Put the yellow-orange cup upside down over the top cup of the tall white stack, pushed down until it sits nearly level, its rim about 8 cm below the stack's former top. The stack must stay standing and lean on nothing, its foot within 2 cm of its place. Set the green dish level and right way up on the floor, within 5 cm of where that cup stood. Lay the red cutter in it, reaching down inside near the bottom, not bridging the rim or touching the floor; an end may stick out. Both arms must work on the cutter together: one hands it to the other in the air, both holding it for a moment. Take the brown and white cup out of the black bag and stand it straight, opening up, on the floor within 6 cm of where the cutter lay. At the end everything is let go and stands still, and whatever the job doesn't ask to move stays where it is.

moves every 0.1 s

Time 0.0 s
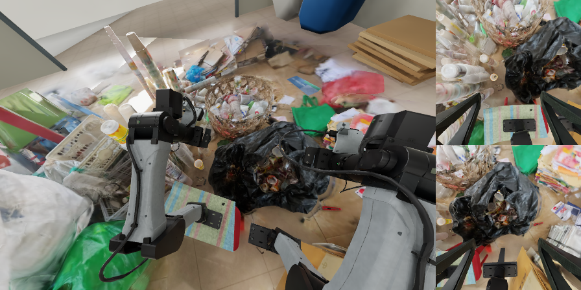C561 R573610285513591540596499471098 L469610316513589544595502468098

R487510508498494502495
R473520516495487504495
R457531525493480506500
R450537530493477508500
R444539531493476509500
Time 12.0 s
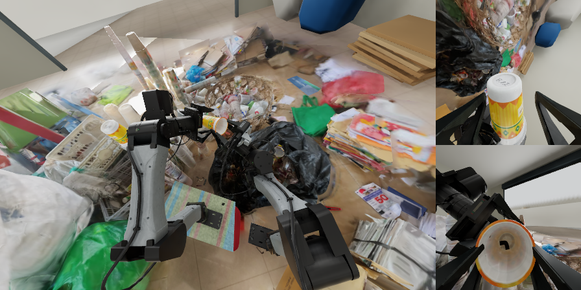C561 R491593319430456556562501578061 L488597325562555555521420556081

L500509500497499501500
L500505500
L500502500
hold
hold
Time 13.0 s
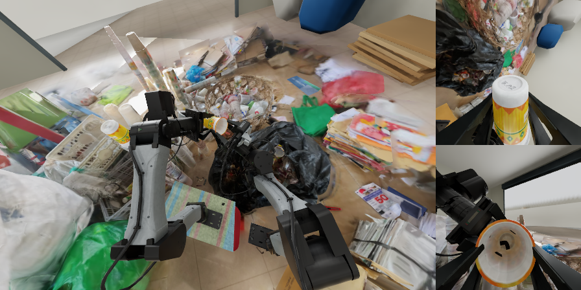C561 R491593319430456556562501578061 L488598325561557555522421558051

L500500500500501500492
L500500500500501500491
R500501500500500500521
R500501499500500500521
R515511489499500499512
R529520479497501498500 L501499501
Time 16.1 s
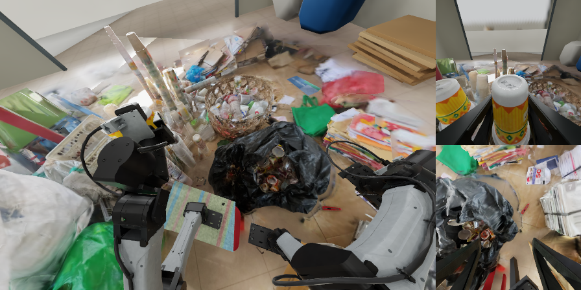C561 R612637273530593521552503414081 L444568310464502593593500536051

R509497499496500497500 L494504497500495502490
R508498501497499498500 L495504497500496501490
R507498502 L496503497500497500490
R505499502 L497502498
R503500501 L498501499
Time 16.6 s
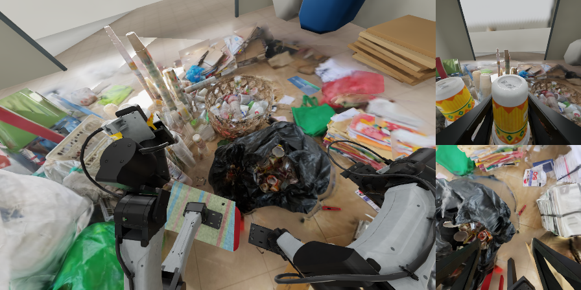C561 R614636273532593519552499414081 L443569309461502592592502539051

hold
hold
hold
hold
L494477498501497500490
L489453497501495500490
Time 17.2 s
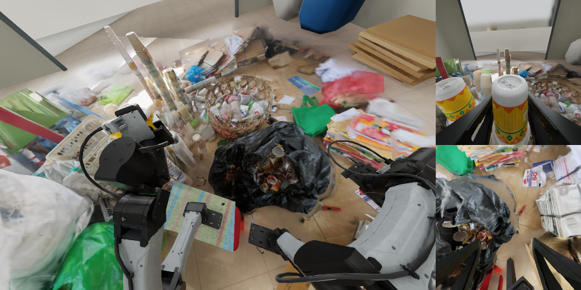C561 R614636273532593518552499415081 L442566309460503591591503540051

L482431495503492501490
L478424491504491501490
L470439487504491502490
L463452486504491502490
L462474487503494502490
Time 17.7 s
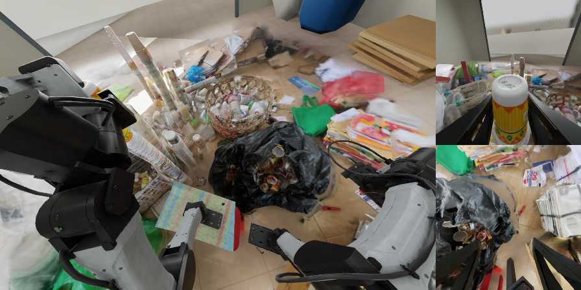C561 R614636273532593518552499415081 L427543304441500581581502559051

L465486490502498502490
L479502497501503502490
L492509503501507502490
L501522509499508500490
L504523507499506500490
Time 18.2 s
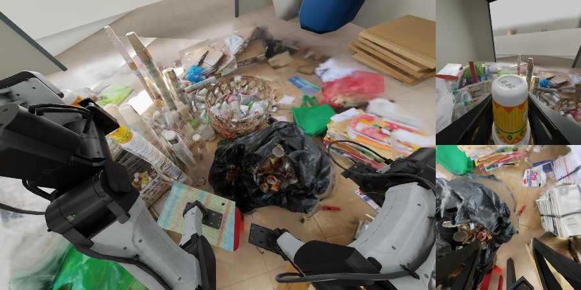C561 R614636273532593518552499415081 L417547302438499578578502562051

L505525504500505500490
L503530503500503500490
L501535503
L500536504
L500533504
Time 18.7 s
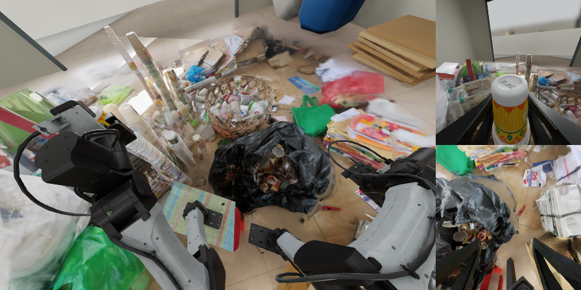C561 R614636273532593518552499415081 L417560303439498579579502561051

L500529503
L499523502
L500519502
L500511502
L500507502
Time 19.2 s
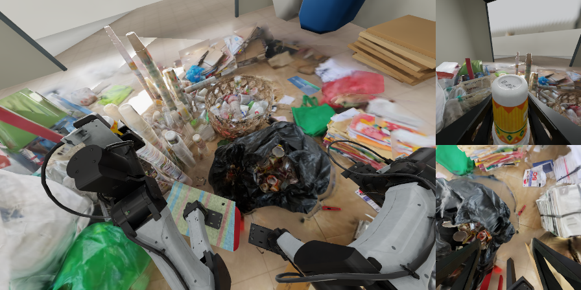C561 R614636273532593518552499415081 L417567303440496580580502560051

L499505503
L499505502
L499505502
L499505502
L500505502
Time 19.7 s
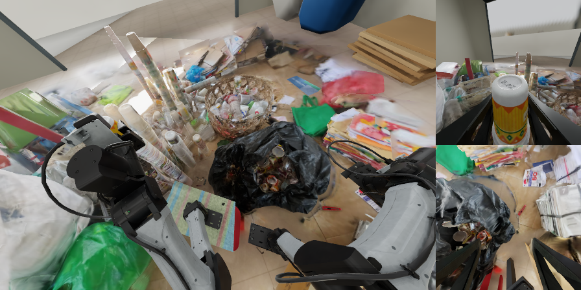C561 R614636273532593518552499415081 L417567303440496580580502560051

L500504502
L499504502
L499504502
L499503502
L499503502
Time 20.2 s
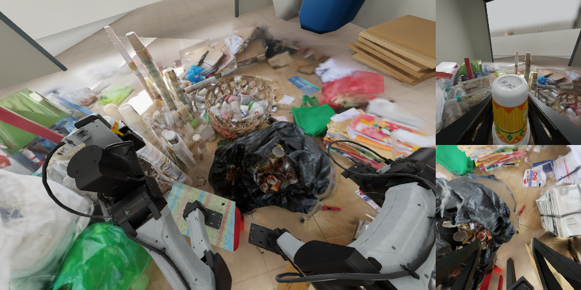C561 R614636273532593518552499415081 L417567303441497580580502559051

L499502501
L499502501
L499502501
L500502501
hold
L500501500500500500530
L500501499500500500530
L509499488500500500517
L519494474
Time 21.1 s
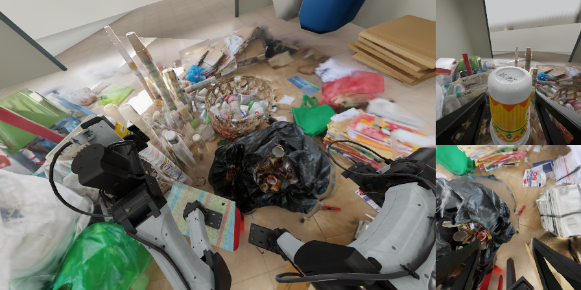C561 R614636273532593518552499415081 L417572304441502581581502559079

L527493466502501502500
L533489460503501503500
L538507470495507500500
L541523480488512497500
L536530501484516495460
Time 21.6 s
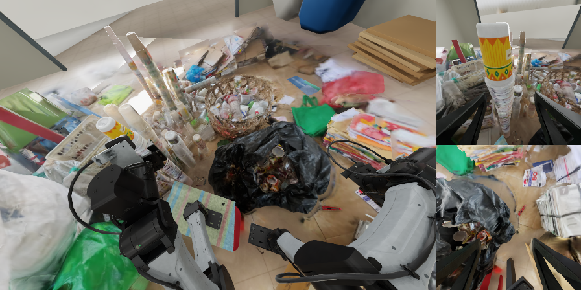C561 R614636273532593518552499415081 L432585294451522584587503550068

L529529516483518495460
L520533530482515493472
L517541541479514491490
L518545546479512490495
L517548546479509489500
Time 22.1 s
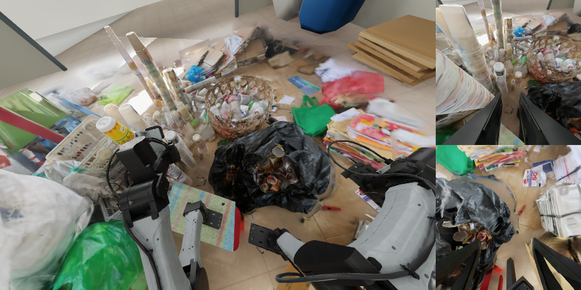C561 R614636273532593518552499415081 L442607308477557579596502527031

L518552545480506489500
L519554545480504489500
L520556545481502490500
L520553546483501491500
L521552546486500492500
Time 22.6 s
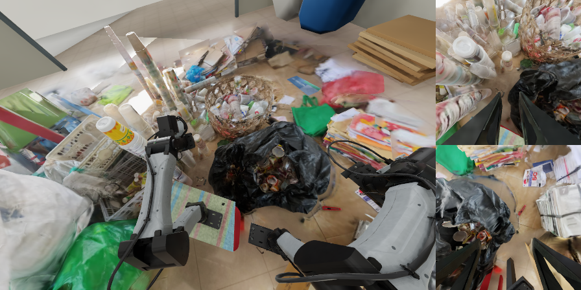C561 R614636273532593518552499415081 L449633324493583555598496519031

L521551547487499493500
L523548548489499493500
L524546551490498493500
L526542555494498493500
L527543556495498493500
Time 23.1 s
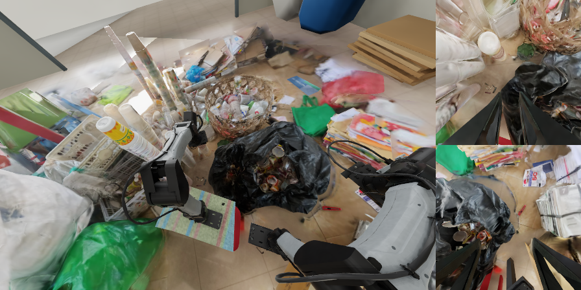C561 R614636273532593518552499415081 L459665341502596527597492521031

L527545554496498493500
L527548554497498492500
L527550552498497492500
L527552552498497492500
L525555550498496491500
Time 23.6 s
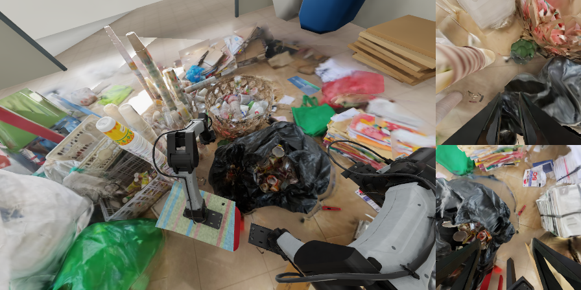C561 R614636273532593518552499415081 L468693356510599513596487525031

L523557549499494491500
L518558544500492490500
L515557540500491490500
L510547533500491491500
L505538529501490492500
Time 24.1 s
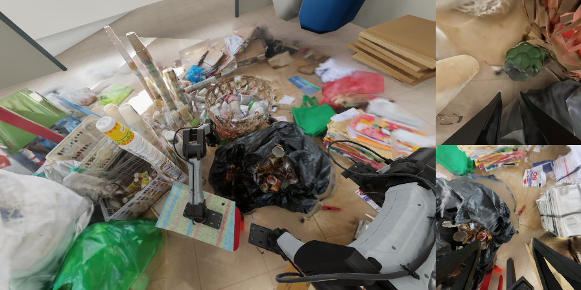C561 R614636273532593518552499415081 L473721365519598504592480535031

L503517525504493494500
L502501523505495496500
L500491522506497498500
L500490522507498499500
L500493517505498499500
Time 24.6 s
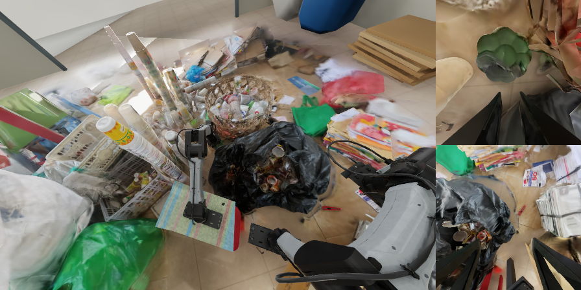C561 R614636273532593518552499415081 L474725368522597505590478538031

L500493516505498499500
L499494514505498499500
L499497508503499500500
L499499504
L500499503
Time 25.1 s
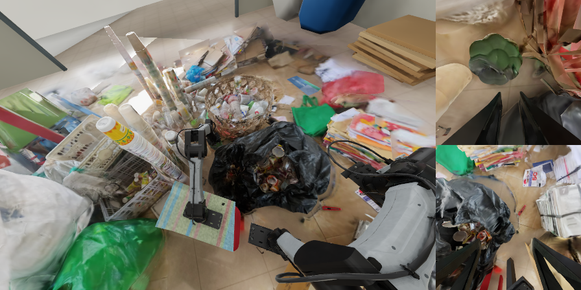C561 R614636273532593518552499415081 L474724371523597509589475539031

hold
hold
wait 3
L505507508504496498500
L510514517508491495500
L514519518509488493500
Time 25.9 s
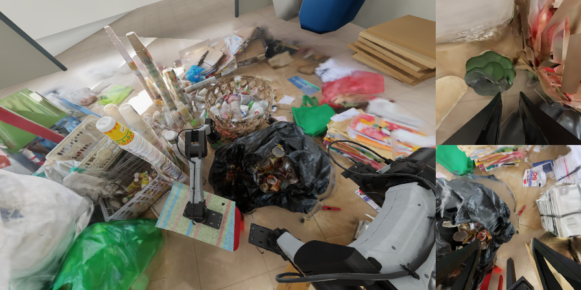C561 R614636273532593518552499415081 L474724378524595519587471539030

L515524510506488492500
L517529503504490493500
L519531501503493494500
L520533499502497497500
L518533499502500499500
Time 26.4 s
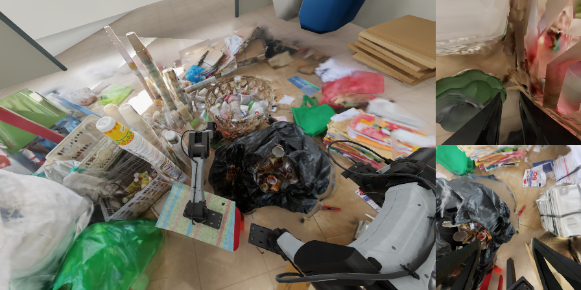C561 R614636273532593518552499415081 L479734387527589537579458544030

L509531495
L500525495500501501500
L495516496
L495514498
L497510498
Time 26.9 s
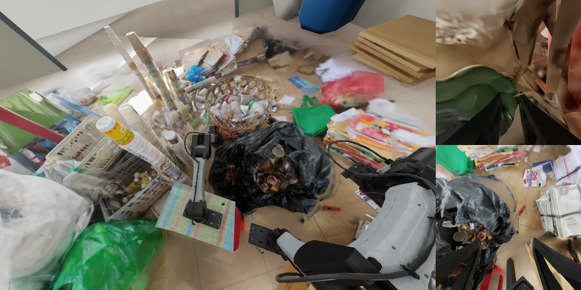C561 R614636273532593518552499415081 L480742386527588538579457544030

L497510495
L497510494499501501493
L497510494499501501493
L498511492
L497512490497501501500
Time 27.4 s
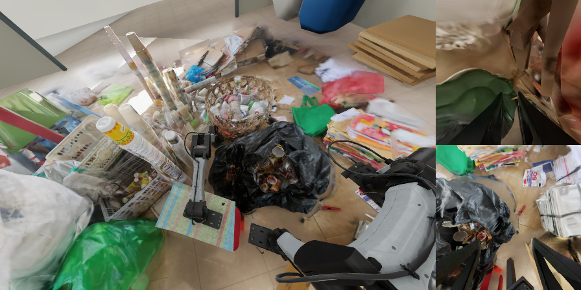C561 R614636273532593518552499415081 L480742388527588540579456543025

L497512490497501501500
L497512490497501501500
L497503490497500501475
L497495490497500501475
L497492486496499501486
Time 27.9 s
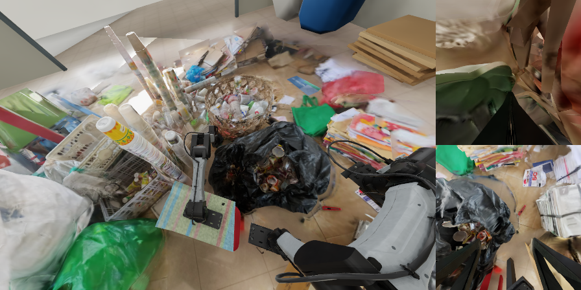C561 R614636273532593518552499415081 L480742385528588538579456542000

L497480492
L499464502
L500456505
L501448510503500501500
L501440516506500500500
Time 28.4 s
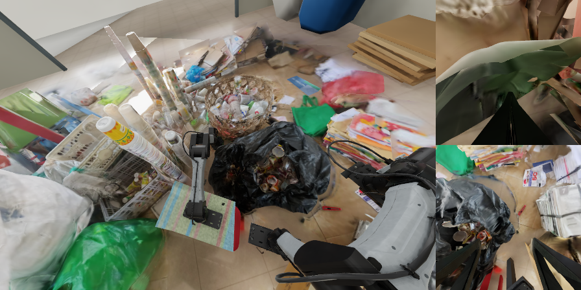C561 R614636273532593518552499415081 L478742378527591530580461546000

L501433521508500500500
L501430522509500500500
L501431521508500500500
L501433519508500500500
L501442518508500500500
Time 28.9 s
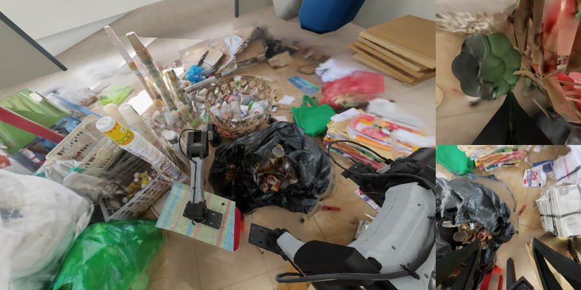C561 R614636273532593518552499415081 L478732379527591531580461546000

L501451518508499500500
L500457516507499500500
L501460515507499500500
L501459515507499500500
L501459516507499500500
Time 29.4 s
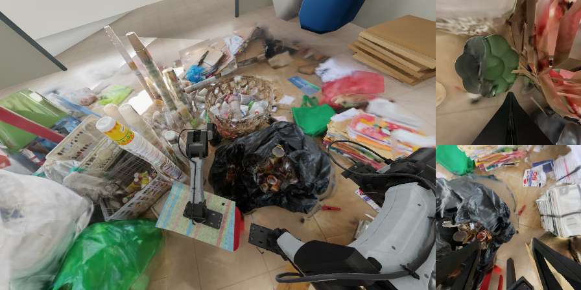C561 R614636273532593518552499415081 L478729379527591531580461546000

L501460518507499500500
L501466516506500499500
L501478511504500499500
L501489506
L501496503
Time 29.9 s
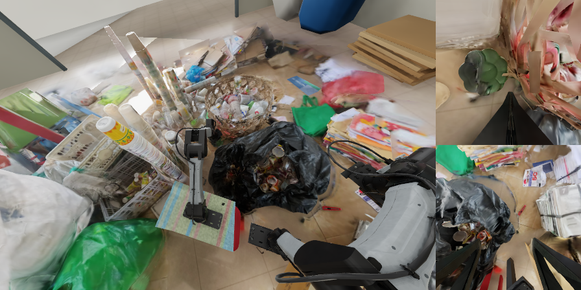C561 R614636273532593518552499415081 L478721383527589536580459544000

L500497503
L500497503
L500497503
L501497504
L501497504
L500497504
L500498503
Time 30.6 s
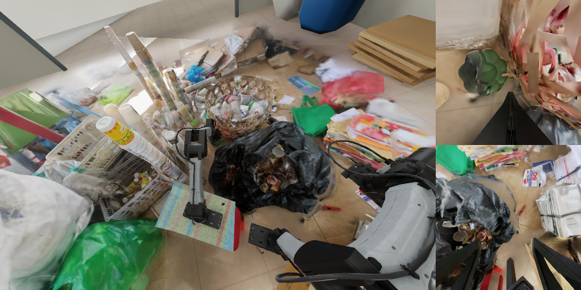C561 R614636273532593518552499415081 L478721384527589536580458543000

hold
hold
hold
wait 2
L494505495497493505536
L487509491494487510536
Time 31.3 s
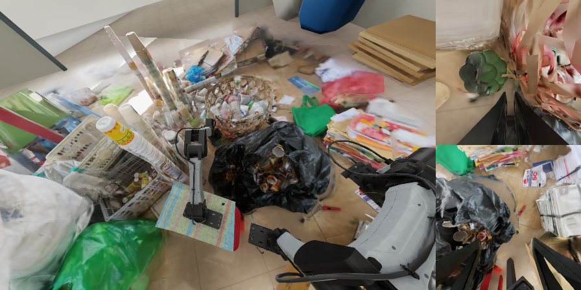C561 R614636273532593518552499415081 L477721384525590536579460546025

L480514488493480514521
L477515486493477516500
L478519483493476518500
L479523480492475518500
L478530480493475518500
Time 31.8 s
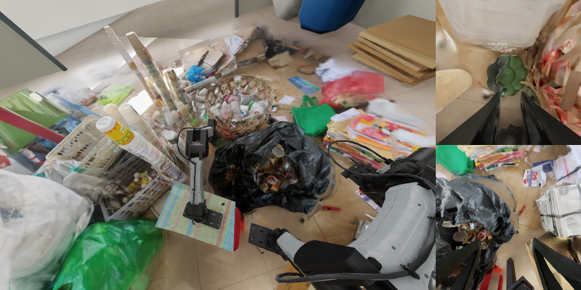C561 R614636273532593518552499415081 L469723381499595532569477569035

L478537481494476518500
L481547483494481514500
L486557480493486511500
L491558481493492508500
L495553483494496506500
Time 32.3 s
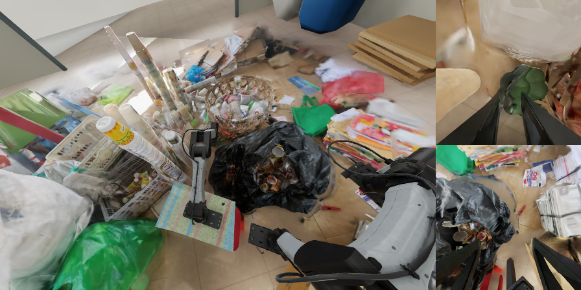C561 R614636273532593518552499415081 L464734380483595527556487582035

L498544486496498505500
L499538488497499504500
L500531489497499504500
L501528488497500503500
L501525487496500503500
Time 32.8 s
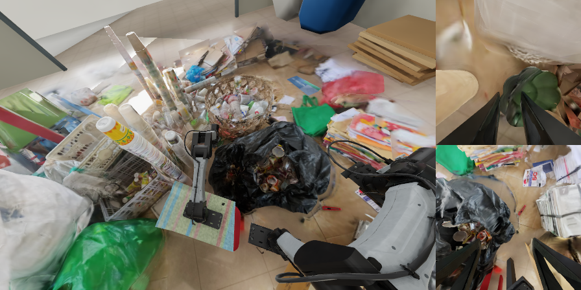C561 R614636273532593518552499415081 L463738380481594527555487582035

L501525486496500503500
L501525485496500503500
L501526484495500503500
L501523485496500503500
L501514490497500502500
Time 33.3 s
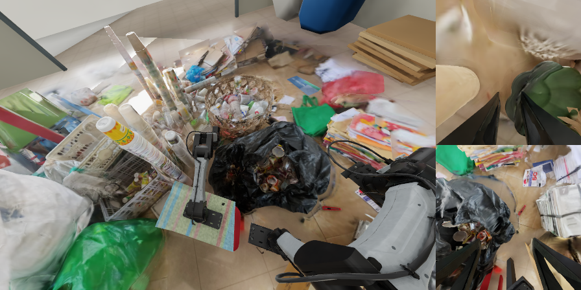C561 R614636273532593518552499415081 L463744377480595524556491583035

L500504497
hold
hold
hold
L499500500500500500477
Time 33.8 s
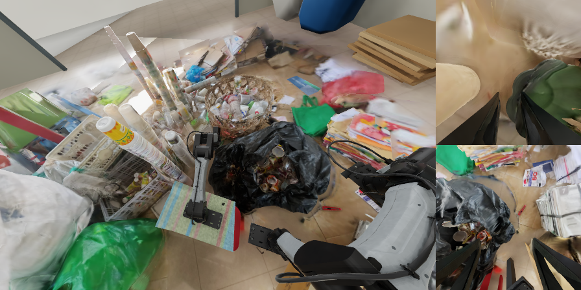C561 R614636273532593518552499415081 L463745376479595524555492583030

L499500500500500500477
L500500500500500500489
L499505493498500500494
L499505493498500500494
L499505493498501500494
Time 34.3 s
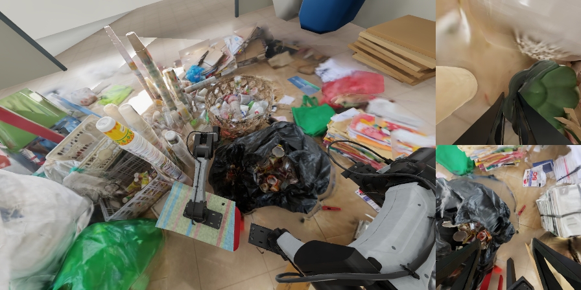C561 R614636273532593518552499415081 L464743378479594526555490583019

L498498492497500501481
L498492490496500502490
L497486488496500503490
L496484486495500504484
L494485482493500505487
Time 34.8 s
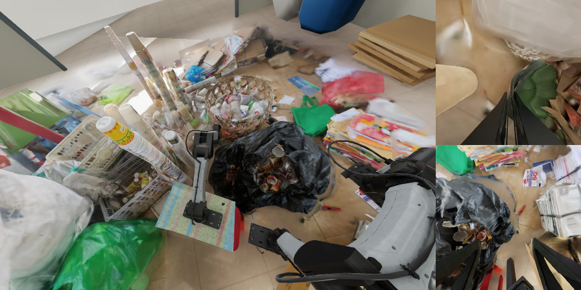C561 R614636273532593518552499415081 L465738379478594527556490582011

L492486480492500505490
L493481482493501505490
L495475486494501504490
L497469491496502503491
L499463496498503502491
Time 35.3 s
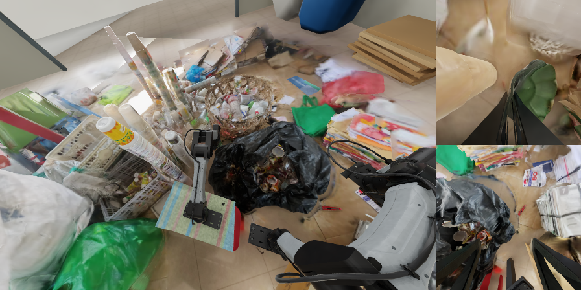C561 R614636273532593518552499415081 L462735370474595515555502583010

L501466503500503501491
L502468511503502501491
L503470516506502500491
L503470517506502500491
L503470516506502500491
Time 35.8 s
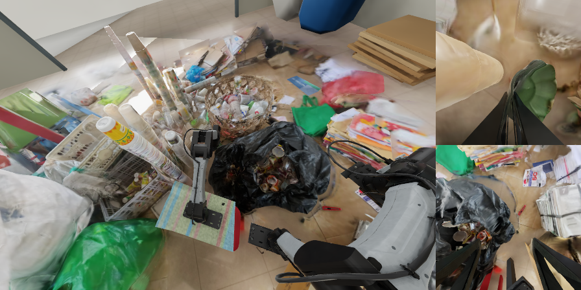C561 R614636273532593518552499415081 L462734367473596512556506583010

L503470516506502500491
L503473515505501500491
L502481510504501500491
L502492505
hold
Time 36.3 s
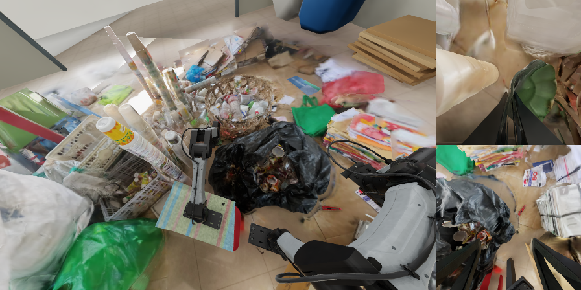C561 R614636273532593518552499415081 L462727371473595517557501582010

hold
hold
L500502499
L499502499
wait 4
L500485499501505504509
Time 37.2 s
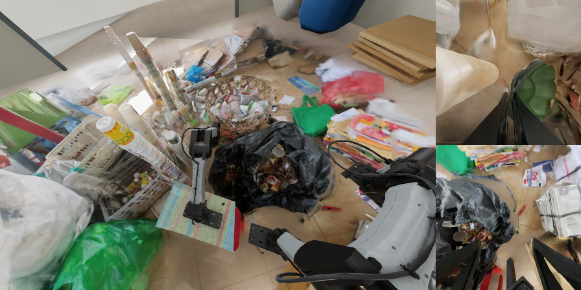C561 R614636273532593518552499415081 L462727371473595516557502582010

L499470497501510508500
L499450499505513512500
L498436505509515514500
L496430499511511513500
L493431491511508511500
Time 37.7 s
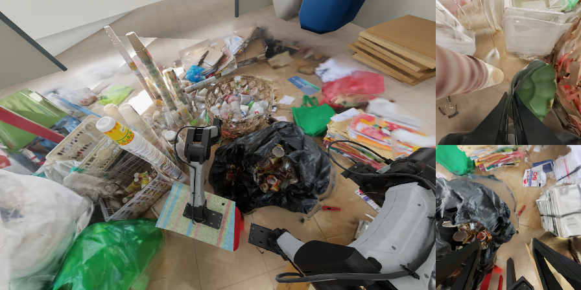C561 R614636273532593518552499415081 L462707368465589529569504572010

L491441472511503506500
L491450458510501502500
L489466444507498498500
L489478439506497496500
L483498439505493495500
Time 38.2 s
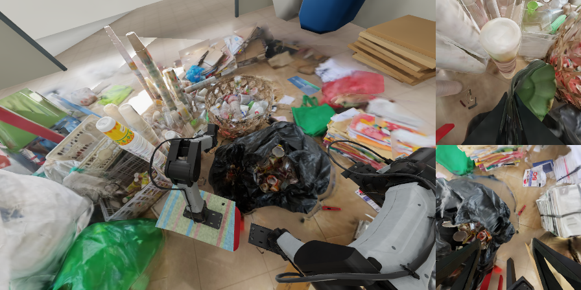C561 R614636273532593518552499415081 L458689348464584541570495571010

L478512441504490493500
L471530449503485492500
L465541455503482491500
L465551467504481490500
L467559472504481489500
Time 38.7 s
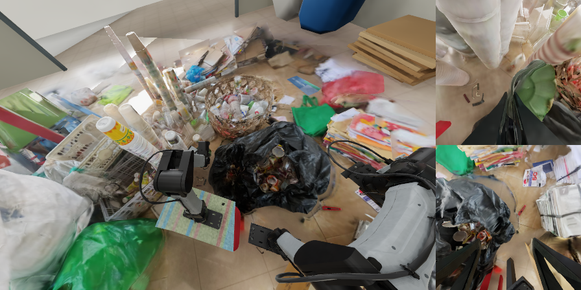C561 R614636273532593518552499415081 L445699332461581545554481582010

L474572477501487488500
L481579477498492487500
L490579482496497486500
L497577485495500485500
L499567493496500486500
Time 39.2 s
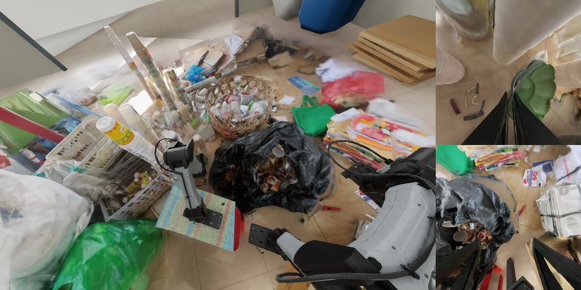C561 R614636273532593518552499415081 L437726325467584542541473587010

L497558504499499487500
L498545509501500491500
L501539505500500494500
L501534498499501495500
L499530496499501496500
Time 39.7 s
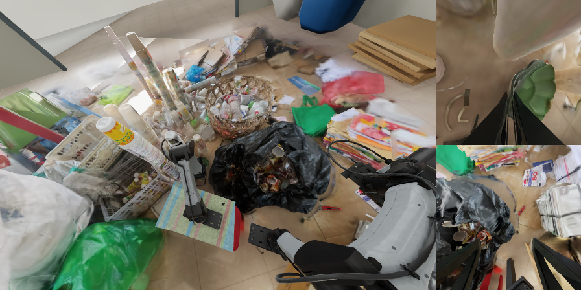C561 R614636273532593518552499415081 L436740327472586543538469587010

L498523496499501497500
L500517496498501497500
L501516495497501497523
L501515494497501497523
L501515494497500497512
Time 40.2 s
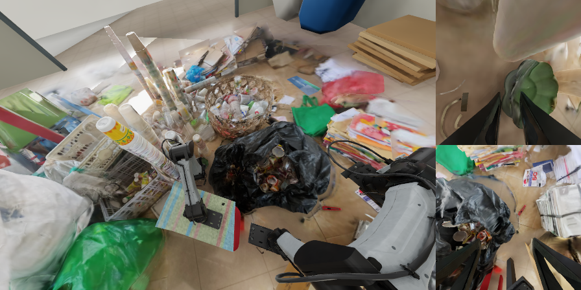C561 R614636273532593518552499415081 L435742327473586544538468587032

L502514494497500497500
L502511495498500498500
L501506497
L500503499
hold
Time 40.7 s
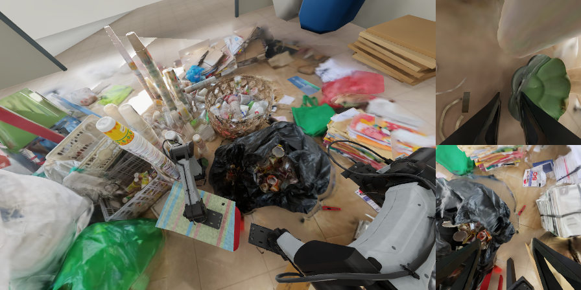C561 R614636273532593518552499415081 L436745325475587542537469587033

hold
hold
hold
R509517498498504505469 L499493500
R519535496496508510469 L497485500
R530555493493513515485 L495473499
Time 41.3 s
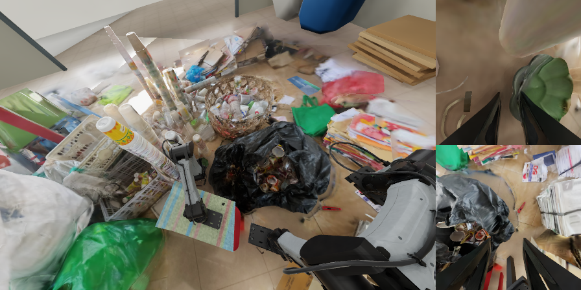C561 R617644272526596513549498413050 L436745324475588540537470588033

R536563491493516517500 L494461501501501501500
R538564491494517515500 L503454505500504503500
R538563491494517514500 L514455504498506506500
R537563490495517512500 L519457503495504506523
R536565490495517511500 L519458504494502506523
